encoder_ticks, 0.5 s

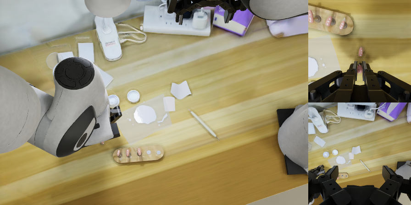R joints -11 -43 -19 -152 -13 111 24, 268 -187 313, 0 2 -100, -35 -93 -2, 85. L joints 12 8 3 -159 -1 167 90, 237 85 32, 0 0 -100, 11 99 0, 10. Camera -92 78 999, 32 -14 -94, -40 -92 0
1919,1553,1829,313,1901,3310,2318,85,2187,2141,2079,241,2037,3948,3073,10

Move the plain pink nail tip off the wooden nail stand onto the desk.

1919,1553,1829,313,1901,3310,2318,85,2196,2155,2067,243,2038,3961,3119,30
